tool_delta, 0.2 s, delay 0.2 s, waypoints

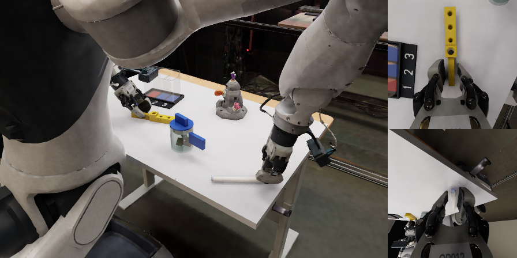R 172 477 550, -20 98 1, -4 0 -100, 21. L -164 470 860, 59 79 -19, -30 0 -95, 27. Camera 490, 0 53 85, 100 0 0

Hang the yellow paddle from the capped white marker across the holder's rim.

R500502500499501500479 L500500500500500501473
